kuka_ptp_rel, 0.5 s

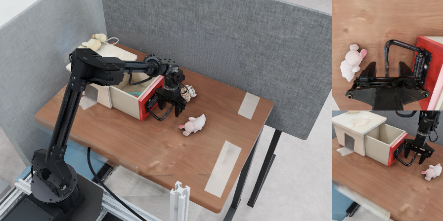R joints -9 32 3 1 54 -12, 377 -63 45, 1 0 -100, -3 100 0, 42. Camera -207 -427 835, 55 35 -76, 54 -84 0

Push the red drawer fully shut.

PTP_REL {A1 1.44, A2 0.12, A3 0.34, A4 -0.34, A5 -0.21, A6 1.38}
GRIP(0.0)
